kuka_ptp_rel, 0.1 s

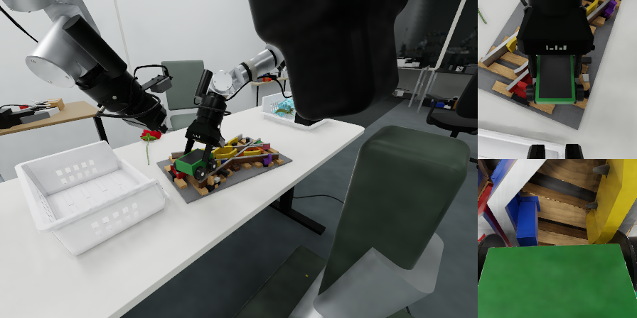R joints -70 -15 77 -64 -82 39 41, 270 152 105, -13 57 -81, -97 -23 -1, 72. L joints -69 103 -99 -117 -25 -23 19, 243 273 242, 14 -60 -79, -97 -22 0, 16. Camera -295 509 447, 62 -62 -48, -70 -71 0

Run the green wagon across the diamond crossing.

R: PTP_REL {A1 0.17, A2 0.12, A3 -0.03, A4 0.27, A5 -0.11, A6 -0.05, A7 -0.34}
R: GRIP(66.3)
L: GRIP(15.9)
